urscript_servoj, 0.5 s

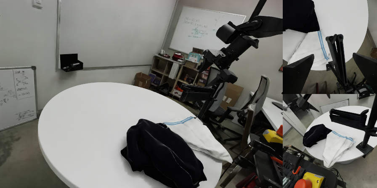R joints -24 124 115 -60 -3 -76, 470 -195 312, 37 -9 -93, 73 -58 35, 86. Camera 392 473 403, 44 -81 -38, -78 -56 28
servoj([-0.4110, 2.1571, 2.0142, -1.0407, -0.0596, -1.3261])
rq_move(1)

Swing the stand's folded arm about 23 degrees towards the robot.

servoj([-0.4196, 2.2285, 2.0848, -1.0510, -0.0335, -1.3999])
rq_move(0)
